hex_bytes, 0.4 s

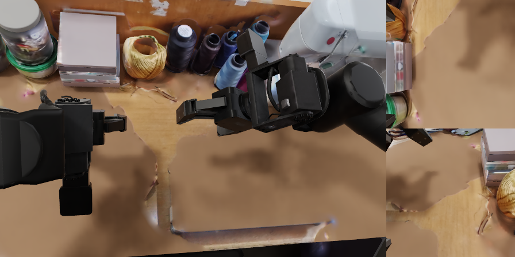R 124 564 217, -57 82 -4, 82 57 5, 106. L -79 603 229, -4 88 47, -100 0 -8, 106. Camera 735, 20 92 34, 98 -21 0

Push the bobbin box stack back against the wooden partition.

done
